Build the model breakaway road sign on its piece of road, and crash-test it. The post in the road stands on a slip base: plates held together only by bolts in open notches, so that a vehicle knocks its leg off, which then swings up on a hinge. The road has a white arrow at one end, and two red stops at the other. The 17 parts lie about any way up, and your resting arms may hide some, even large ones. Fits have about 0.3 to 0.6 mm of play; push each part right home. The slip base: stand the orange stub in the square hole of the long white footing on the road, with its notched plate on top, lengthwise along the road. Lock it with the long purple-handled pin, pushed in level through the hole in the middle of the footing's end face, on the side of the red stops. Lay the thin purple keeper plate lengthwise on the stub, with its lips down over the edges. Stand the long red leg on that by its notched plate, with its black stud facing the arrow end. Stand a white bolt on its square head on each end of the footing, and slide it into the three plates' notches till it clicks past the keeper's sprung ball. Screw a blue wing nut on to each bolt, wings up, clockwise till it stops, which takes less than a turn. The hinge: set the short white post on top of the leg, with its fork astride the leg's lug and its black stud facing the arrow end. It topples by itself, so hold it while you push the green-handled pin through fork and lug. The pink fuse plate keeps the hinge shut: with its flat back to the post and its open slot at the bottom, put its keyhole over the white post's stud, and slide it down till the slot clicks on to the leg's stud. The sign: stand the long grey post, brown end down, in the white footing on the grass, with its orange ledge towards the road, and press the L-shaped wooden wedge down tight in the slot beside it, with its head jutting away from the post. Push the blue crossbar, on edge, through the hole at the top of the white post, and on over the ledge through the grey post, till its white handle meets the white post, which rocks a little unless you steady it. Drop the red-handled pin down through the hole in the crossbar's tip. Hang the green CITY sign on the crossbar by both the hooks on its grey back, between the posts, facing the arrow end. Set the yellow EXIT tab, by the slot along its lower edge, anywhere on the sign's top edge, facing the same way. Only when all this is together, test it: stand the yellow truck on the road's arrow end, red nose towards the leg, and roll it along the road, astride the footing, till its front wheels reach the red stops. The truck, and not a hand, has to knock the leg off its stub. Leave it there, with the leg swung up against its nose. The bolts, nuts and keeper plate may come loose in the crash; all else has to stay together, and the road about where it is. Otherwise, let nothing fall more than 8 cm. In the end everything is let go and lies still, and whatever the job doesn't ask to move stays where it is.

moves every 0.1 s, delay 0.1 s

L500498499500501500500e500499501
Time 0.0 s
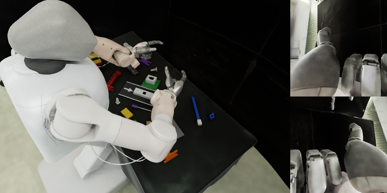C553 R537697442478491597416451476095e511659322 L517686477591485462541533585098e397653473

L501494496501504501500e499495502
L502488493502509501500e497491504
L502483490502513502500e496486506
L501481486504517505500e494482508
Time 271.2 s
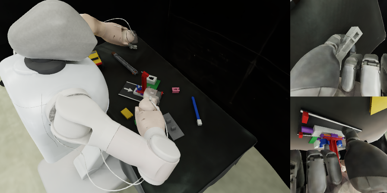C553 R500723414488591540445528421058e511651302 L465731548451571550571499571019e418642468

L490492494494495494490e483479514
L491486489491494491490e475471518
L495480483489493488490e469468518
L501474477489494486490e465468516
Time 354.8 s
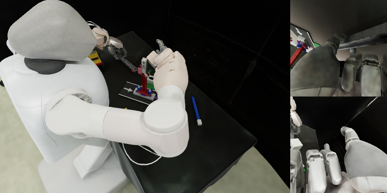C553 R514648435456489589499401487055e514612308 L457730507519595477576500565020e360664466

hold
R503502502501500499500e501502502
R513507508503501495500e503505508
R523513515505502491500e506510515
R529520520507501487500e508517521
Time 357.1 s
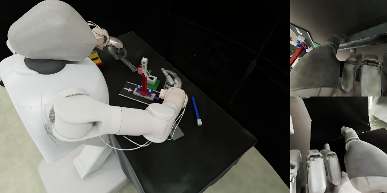C553 R527705450436486576454429448055e512656338 L457730507520595476576501565019e361663466

L508493502491496501490e511495507
L512488502487494502490e516492510
L515483502484494502490e519489512
L516477504483494502490e521486513
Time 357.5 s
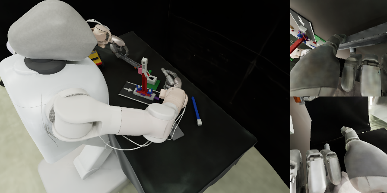C553 R527705450436486576453429448055e512656338 L460726507520591462571513569019e365661469

L516472505483494502490e521484512
L515468506484494502490e520482512
L513466506486495501490e517482510
L510468506488496500490e514484508
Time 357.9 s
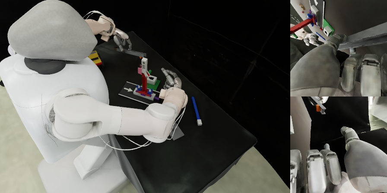C553 R527705450436486576453429448055e512656338 L466714509522579443564533570019e373654474

L507475505491498500490e511487506
L504485503495499500490e507492503
L503493501e502497501
hold
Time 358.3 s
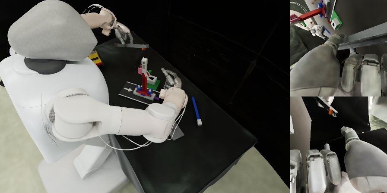C553 R527705450436486576453429448055e512656338 L469706511523572435562541567019e377650476

hold
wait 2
L504500497e502500500
L517502488497500500490e510501500
L532503477494499501490e521501500
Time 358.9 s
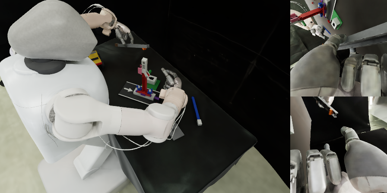C553 R527705450436486576453429448055e512656338 L471706510523572434561542567019e379650476

L545503467493499502490e529501499
L552502458492500503490e536499498
L554501451492501505490e541496496
L552499447493501508490e543493494
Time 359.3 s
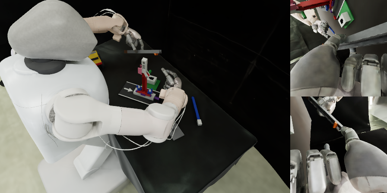C553 R527705450436486576453429448055e512656338 L490707494521565427558552562019e392649476

L547497446494501510490e543490492
L540497448495501511490e541487490
L531496453497502510490e536486489
L522497461499502509490e529487490
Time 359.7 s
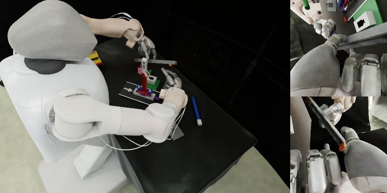C553 R527705450436486576453429448055e512656338 L508707472511560421550566556019e409645472

L515497472500501508490e522490491
L509498484500501505490e513494494
L504499494e505497498
hold
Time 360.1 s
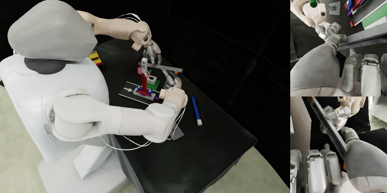C553 R527705450436486576453429448055e512656338 L514706462503560420545571555019e417642469

hold
hold
hold
R500500500500500500481
R500500500500500500481
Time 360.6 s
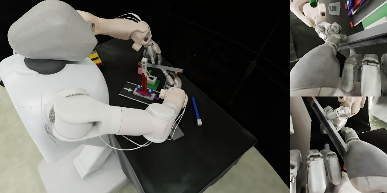C553 R527705450436486576453429448050e512656338 L514706462503560420545571555019e418641469

R500500500500500500492
hold
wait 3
R497500503499500501500
R495500506
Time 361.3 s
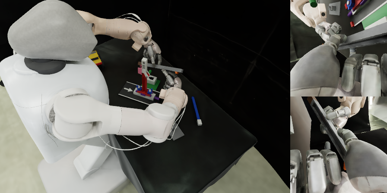C553 R527705450436486576454428448037e511656338 L514706462503560420545571555019e418641469

R494499507
R494499507
R495500506
R496500506499500501500
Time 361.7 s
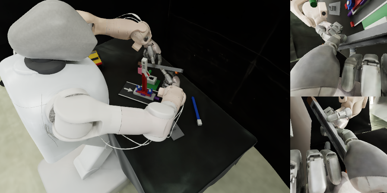C553 R524704453436486576454428448037e511656339 L514706462503560420545571555019e418641469

R497500505
R496499504
R496499504
R497499504
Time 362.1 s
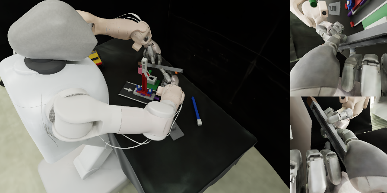C553 R523704455437486576454427449037e511656340 L514706462503560420545571555019e418641469

R497500503
R497500503
R497499503
R498499503
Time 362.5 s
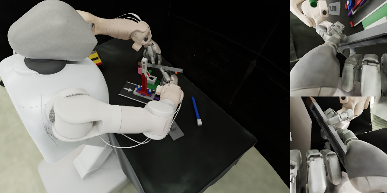C553 R522704456437486576454427449037e511656341 L514706462503560420545571555019e418641469

R498500503
R498500502
R498500502
R498500503
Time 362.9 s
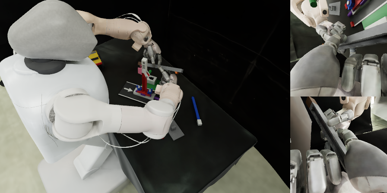C553 R521704457437486576454427449037e511656342 L514706462503560420545571555019e418641469

R498500504
R498500503
R497500503
R498500502
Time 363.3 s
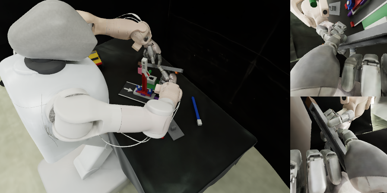C553 R520704458437486576454427449037e510657342 L514706462503560420545571555019e418641469

hold
hold
R499500501499500500484
R499500501500500500484
R500499500500500500494
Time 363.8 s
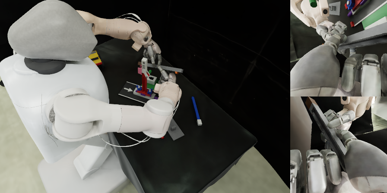C553 R520704459437487576454427449024e510656343 L514706462503560420545571555019e418641469

hold
hold
hold
R500500500500500500487
R500500500500500500487
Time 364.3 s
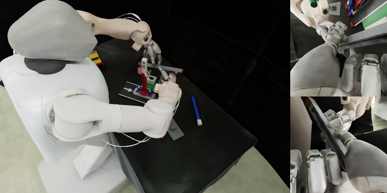C553 R520704459437487576454427449021e510656343 L514706462503560420545571555019e418641469

R500500500500500500490
R500500500500500500490
R500500500500500500490
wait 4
L500500500500500500518
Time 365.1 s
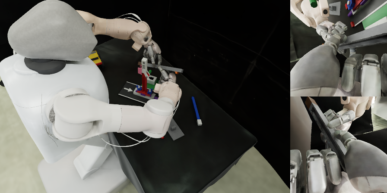C553 R520704459437487576454427449020e510656343 L514706462503560420545571555019e418641469

L500500500500500500518
L500500500500500500511
hold
hold
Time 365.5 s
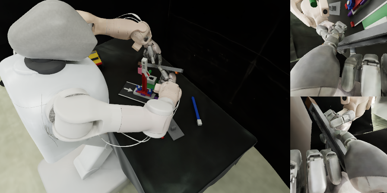C553 R520704459437487576454427449020e510656343 L514706462503560420545571555031e418641469

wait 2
L499499502
L499497503
L500495506
L500493508
L500492509e503489501
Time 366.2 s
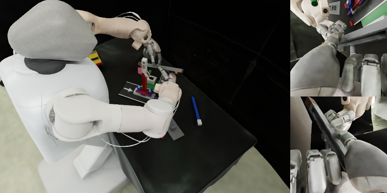C553 R520704459437487576454427449020e510656343 L513704464503560420544571555031e418640469

L500491510e503487500
L500490511
L500491510
L500495505
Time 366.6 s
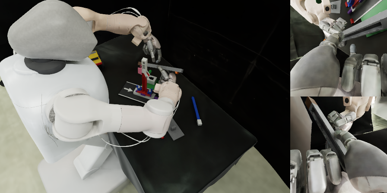C553 R520704459437487576454427449020e510656343 L513701469503560420544571555031e419637469

hold
hold
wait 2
L502499499501500499500e499499501
L504497500503499498500e498496502
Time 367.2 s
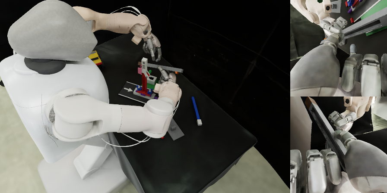C553 R520704459437487576454427449020e510656343 L513700469504560420545570555031e419636469

L507495502506498497500e497493503
L510492502509498496500e497490503
L512489502511498494500e496486504
L514486502512497493500e495484504
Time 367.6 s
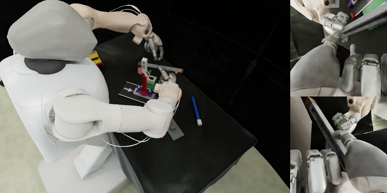C553 R520704459437487576454427449020e510656343 L517697469509568427547562563031e418633470

L514484501513497491500e494482505
L513481499514497490500e491480505
L511478499514497489500e490479505
L509477497514497487500e489479505
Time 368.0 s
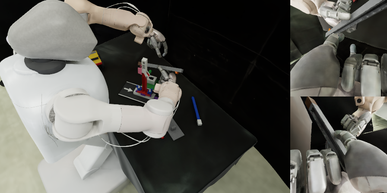C553 R520704459437487576454427449020e510656343 L523690469522579442551541575031e415625472

L506476495513496486500e488479504
L503475493511497486500e487479503
L499474491510498486500e487480503
L497474490509497486500e487481502
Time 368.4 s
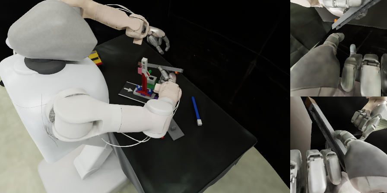C553 R520704459437487576454427449020e510656343 L525679466541581458553516583031e410616473

L494475489508497487500e487483501
L492477489506498488500e488485501
L492479490504498489500e489487501
L492482491504499490500e490489500
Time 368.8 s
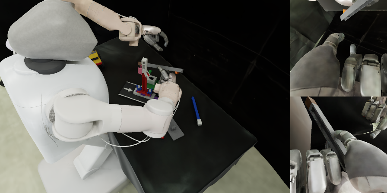C553 R520704459437487576454427449020e510656343 L523669461558575468551497586031e405609474

L492485493503499492500e491491500
L493489494501499494500e493494500
L496493497501499496500e496496500
L499497500e499498500
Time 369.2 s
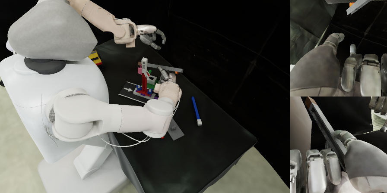C553 R520704459437487576454427449020e510656343 L520663457566569471549488586031e402606474

hold
hold
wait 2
R501497501e501497501
R504487505497500498490e505487502
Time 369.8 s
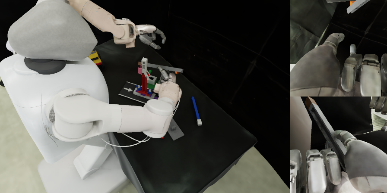C553 R520703459437487576454427449020e511655343 L519663457567569472549488586031e401606474

R509475509494500495490e509474501
R514464510491502493490e512462501
R516459508489504493490e512453498
R518457502487505493490e509448496
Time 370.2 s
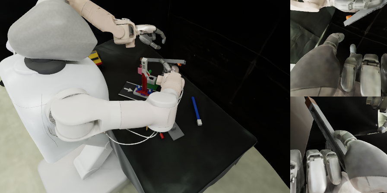C553 R524692462437500578448425458020e514643343 L519663457567569472549488586031e401606474

R519456495485507493490e506444492
R520458488485509494490e502444488
R519461482486511495490e498448486
R516466478487511496490e495453484
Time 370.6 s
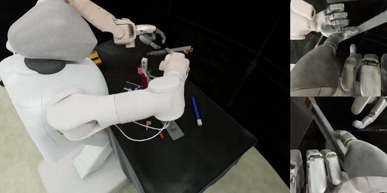C553 R531674459447523582438424482020e516621339 L519663457567569472549487586031e401606474

R514473477489510498490e493461485
R510480480491508499490e493471488
R506488488495505499490e496484492
R503496495e499495497
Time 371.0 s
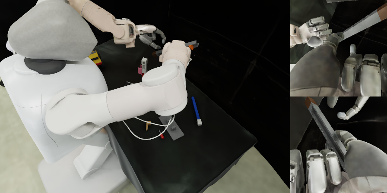C553 R536664451459537583435424502020e514606334 L519663457567569472549487586031e401606474

R501500499
hold
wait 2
R498501502498502500490e498497504
R492503507495506500490e494490513
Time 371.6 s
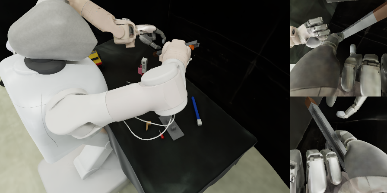C553 R536664450461538584435424504020e513604334 L519663457567569472549487586031e401606474

R484506511491510499490e489483523
R481508509488512498490e485480528
R483508504488511497490e484481525
R489506500492507497490e488488516
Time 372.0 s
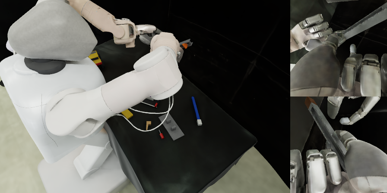C553 R530667453474550582436427524020e509598342 L519663457567569472549487586031e401606474

R495503500497503499490e495495506
hold
hold
hold
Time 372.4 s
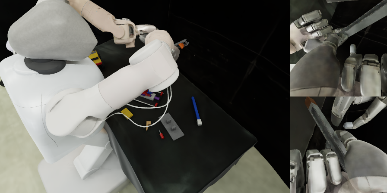C553 R528668453479555581436430531020e506595346 L519663457567569472549487586031e402606474

hold
L503503498500500500496
L505506497
L505507497
L505507498e510495495
L505506498e511493494
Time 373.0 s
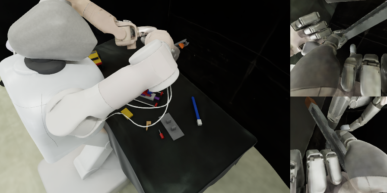C553 R528668453479555581436430531020e506595346 L521665457567569472549487586030e404606473

L505504497
L503504498
L503504498
L503503499
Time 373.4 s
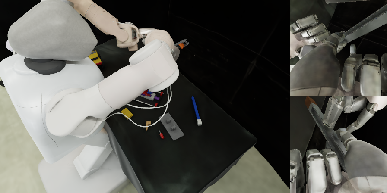C553 R528668453479555581436430531020e506595346 L523667456567569472549487586030e408605472

L503503498e506495496
L503503498e507494495
L503502498
L502503499
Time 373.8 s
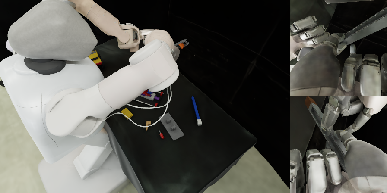C553 R528668453479555581436430531020e506595346 L524668455567569472549487586030e410604470

L502503499
L502503499
L501502499
L501502499
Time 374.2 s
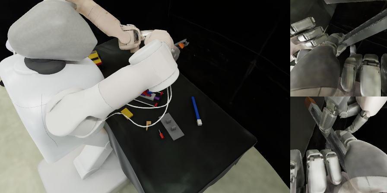C553 R528668453479555581436430531020e506595346 L525669455567569472549487586030e411605470

L502502499e505496496
L503502498e506496496
L503502498
L502503499
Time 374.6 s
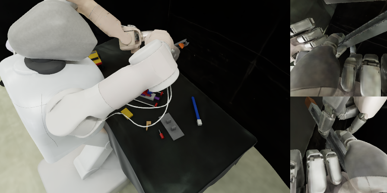C553 R528668453479555581436430531020e506595346 L526670455567569472549487586030e413604469

L502502499
hold
hold
L500500500499500501484
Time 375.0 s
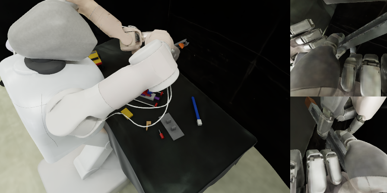C553 R528668453479555581436430531020e506595346 L527671455567569472549487586030e413605469

L500500500499500501484
hold
hold
hold
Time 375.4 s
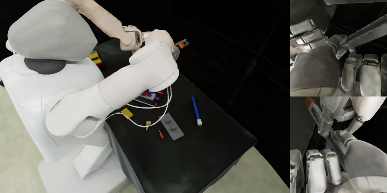C553 R528668453479555581436430531020e506595346 L527671454566569471550488586015e413605469

hold
L500500500500500500495
L499500500500500500495
L500500500500500500495
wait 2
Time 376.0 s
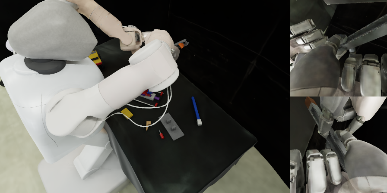C553 R528668453479555581436430531020e506595346 L527671454566569472549488586015e413605469

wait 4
R500500500500500500533
R500500500500500500533
R500500500500500500521
hold
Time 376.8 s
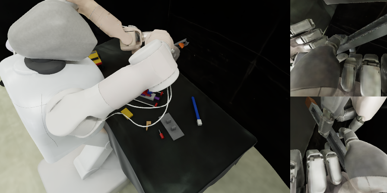C553 R528668453479555581436430531046e506595346 L527671454566569472549488586015e413605469

hold
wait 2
R501498498
R501497496
R501496494
